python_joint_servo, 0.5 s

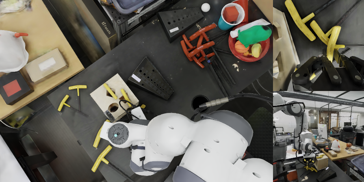R joints 2 56 7 -117 -32 165 -32, 475 129 28, -10 -3 -100, -93 36 8, 28. Camera 474 108 1387, 8 -11 -99, -74 -67 1
arm.servo_j([0.042, 0.985, 0.129, -2.035, -0.558, 2.886, -0.559])
arm.gripper.move(0.028)

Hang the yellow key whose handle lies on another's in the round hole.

arm.servo_j([0.043, 0.943, 0.133, -2.070, -0.557, 2.872, -0.553])
arm.gripper.move(0.000)
